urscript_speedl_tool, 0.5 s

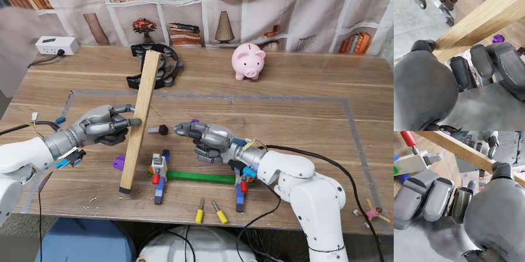R -45 557 348, -98 -20 -7, 20 -76 -62, 40, tips -40 -140 235, -39 -190 235, -9 -140 134, 11 -142 126, 27 -153 114. L -141 545 378, 100 -2 -10, 9 59 80, 26, tips -39 151 227, -39 186 228, -13 148 138, 9 151 137, 24 157 119. Camera 786, 0 85 53, 100 0 0

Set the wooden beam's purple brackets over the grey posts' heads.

speedl(in_tool([0.000, 0.000, 0.001, 0.00, -0.01, 0.00]), a=5) # right
rq_move(142) # right
set_thumb([0.000, 0.000, 0.000]) # right
set_index([0.000, 0.000, 0.000]) # right
set_middle([0.000, 0.000, 0.000]) # right
set_ring([0.000, 0.000, 0.000]) # right
set_little([0.000, 0.000, 0.000]) # right
speedl(in_tool([0.003, -0.034, 0.034, -0.23, -0.57, -0.35]), a=5) # left
rq_move(255) # left
set_thumb([0.000, 0.000, 0.000]) # left
set_index([0.000, 0.000, 0.000]) # left
set_middle([0.000, 0.000, 0.000]) # left
set_ring([0.000, 0.000, 0.000]) # left
set_little([0.000, 0.000, 0.000]) # left
